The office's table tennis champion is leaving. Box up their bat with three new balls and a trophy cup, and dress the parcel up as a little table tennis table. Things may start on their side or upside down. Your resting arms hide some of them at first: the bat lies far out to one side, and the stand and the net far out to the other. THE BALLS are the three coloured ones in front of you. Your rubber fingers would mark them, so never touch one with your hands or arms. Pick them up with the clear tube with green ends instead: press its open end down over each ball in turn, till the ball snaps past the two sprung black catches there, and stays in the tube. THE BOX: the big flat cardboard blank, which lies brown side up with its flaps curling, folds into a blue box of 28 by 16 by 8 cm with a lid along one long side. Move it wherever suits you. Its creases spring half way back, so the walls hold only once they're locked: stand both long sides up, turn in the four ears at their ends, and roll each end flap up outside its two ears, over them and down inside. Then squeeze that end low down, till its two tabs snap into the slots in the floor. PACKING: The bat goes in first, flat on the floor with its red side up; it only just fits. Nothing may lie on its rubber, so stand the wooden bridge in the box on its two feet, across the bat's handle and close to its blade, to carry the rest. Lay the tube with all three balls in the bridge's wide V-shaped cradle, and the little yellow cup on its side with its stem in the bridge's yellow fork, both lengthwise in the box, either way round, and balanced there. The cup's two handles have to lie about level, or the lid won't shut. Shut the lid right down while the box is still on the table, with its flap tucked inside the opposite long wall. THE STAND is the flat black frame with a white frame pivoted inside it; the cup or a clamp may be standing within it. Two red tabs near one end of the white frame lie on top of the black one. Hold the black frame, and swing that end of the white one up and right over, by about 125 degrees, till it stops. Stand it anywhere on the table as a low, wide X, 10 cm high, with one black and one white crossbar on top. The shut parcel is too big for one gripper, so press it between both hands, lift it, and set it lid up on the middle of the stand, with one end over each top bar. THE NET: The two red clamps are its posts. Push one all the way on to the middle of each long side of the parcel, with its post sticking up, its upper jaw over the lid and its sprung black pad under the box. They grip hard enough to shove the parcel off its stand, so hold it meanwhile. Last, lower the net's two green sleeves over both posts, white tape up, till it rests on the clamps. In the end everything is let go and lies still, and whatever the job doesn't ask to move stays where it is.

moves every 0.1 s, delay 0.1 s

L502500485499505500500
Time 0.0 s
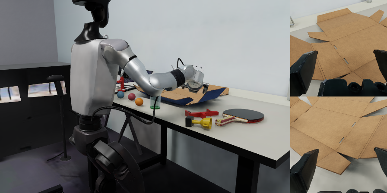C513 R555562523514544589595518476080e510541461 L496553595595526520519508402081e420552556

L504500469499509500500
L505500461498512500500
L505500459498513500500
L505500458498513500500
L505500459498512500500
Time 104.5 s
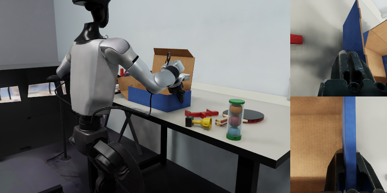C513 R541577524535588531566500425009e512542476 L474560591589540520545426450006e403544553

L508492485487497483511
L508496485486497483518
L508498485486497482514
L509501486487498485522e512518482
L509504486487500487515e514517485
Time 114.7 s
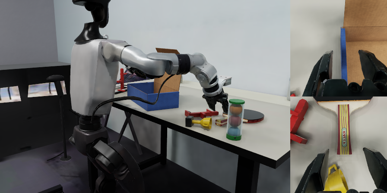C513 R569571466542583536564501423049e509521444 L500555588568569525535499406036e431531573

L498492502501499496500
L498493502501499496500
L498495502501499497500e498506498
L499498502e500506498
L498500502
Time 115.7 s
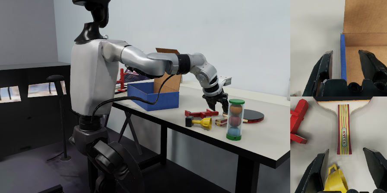C513 R569571466542583536564501423049e509521445 L500552589571565526536499407036e430532573

hold
hold
hold
R504508504
R508516508
R511524511
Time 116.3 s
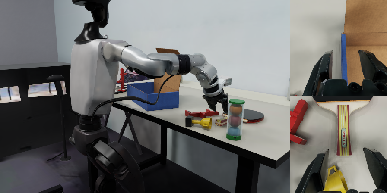C513 R571572467543583536564501423049e510523447 L500552589571565526536499407036e430532573

R510528509
R510527508499500501496
R510526508
R505518505499500501487
R501511501499500501489
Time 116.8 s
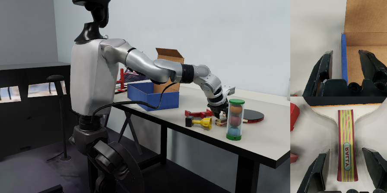C513 R576582471543583536563501423039e514527454 L500552589571565526536499407036e430532573

R499504500499499500493
R499503503
R499502504
R499502504
R499501504
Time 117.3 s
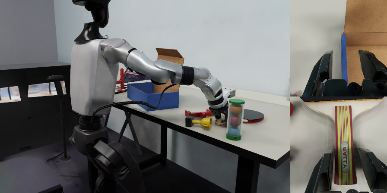C513 R576583471543583535564500423035e514528455 L500552589571565526536499407036e430532573

R500500503501499500465
R500500502500500500465
R500500502500500500474
R500500502500500500474
R500500502501500500474
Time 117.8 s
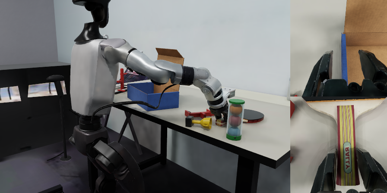C513 R575583471542583536564500423027e514527455 L500552589571565526536499407036e430532573

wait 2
R500488501
R500477501
R500465501
R502458500
R502470499
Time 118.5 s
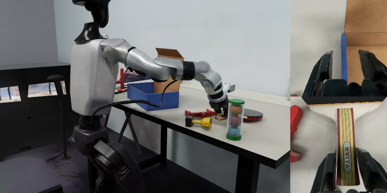C513 R575573471542584535564500423027e514525453 L500552589571565526536499407036e430532573

R502484500
R501493501
R502494500
R502494500
R502495499
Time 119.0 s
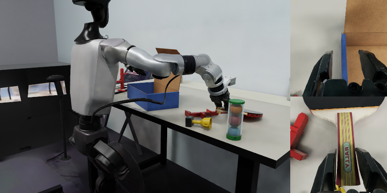C513 R575571472541584535564501423027e514522452 L500552589571565526536499407036e430532573

R502496499
R502497499
R501498499
hold
hold
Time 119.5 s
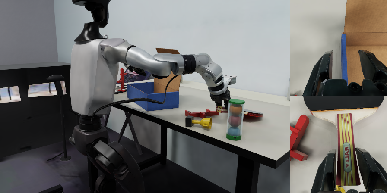C513 R575570472542583536564501423027e514522452 L500552589571565526536499407036e429533573

hold
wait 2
R496500503506503504490 L500491491498504493500
R493500506513506508490 L500483481496509487500
R490499508518508511490 L502473474495512481500
R489499510519509512490 L504467473495513479500
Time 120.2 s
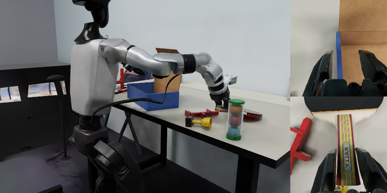C513 R574570473540582542559513420027e514522452 L499549584579559518528491405036e425534572

R488497512520508512490 L503467474495513479500
R488497512521508512490 L502467474495513479500
R488496512521508511490 L501468474495513480500
R488495513521508511490 L501467474495513479500
R488494514522507511490 L501469473495513480505
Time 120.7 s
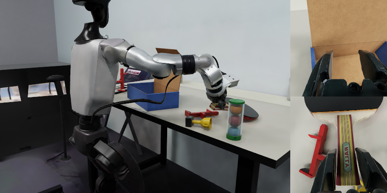C513 R569568477535573559544543421027e514523451 L499537573594535497505477403036e419537568

R489494514522507511490 L500470473495513480505
R488493514523507511490 L499470473495513480511
R488492514523506511490 L499471473494513480509
R488490514523506510490 L498472473494513480506
R489488514524506510490 L498473473494513481500
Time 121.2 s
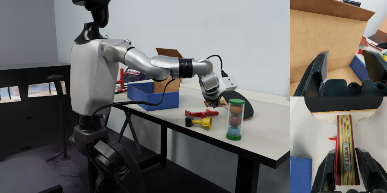C513 R565565482533558574528570434027e512525449 L499525562597505476479470407049e418543565

R489487515524506509490 L497473473495513481500
R490485516524505509490 L497473473495514481500
R484481513523501502490 L497474472494514482500
R477475511522497495490 L498476471494514482500
R471469510521494489490 L498475470494514482500
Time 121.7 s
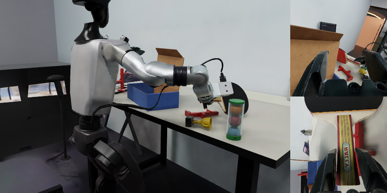C513 R557561485534535587517589457027e505531445 L498513550587474459452473417049e423549560

R470461511522492484490 L498475470494514482500
R470459510522491482490 L497475470494515482500
R468461508521491482490 L497476469494515482500
R467463506520491483490 L497476470495515482500
R466465505520492483490 L497477470495515482500
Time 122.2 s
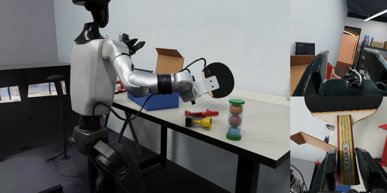C513 R545549488530507595539590481027e494537439 L497503540569450448433481429049e430553557

R465466504520492483490 L498484477496511487500
R465467503520492484490 L499491484497508492500
R464469502518491484490 L499497490499505497500
R464471502518492484490 L499498492499503499500
R464473502517492485490 L499499493
